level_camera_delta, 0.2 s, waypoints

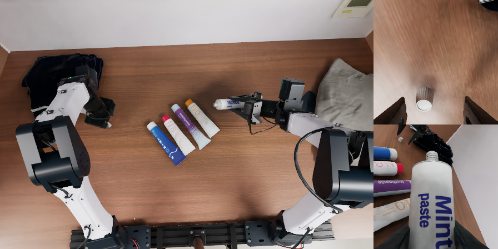R 142 662 332, -95 19 25, 8 -63 77, 30. L -303 771 317, 0 100 0, 25 0 97, 50. Camera 796, -1 93 36, 100 1 0

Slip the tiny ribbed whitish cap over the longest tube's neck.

R500500500500500500484 L503512490498502499499
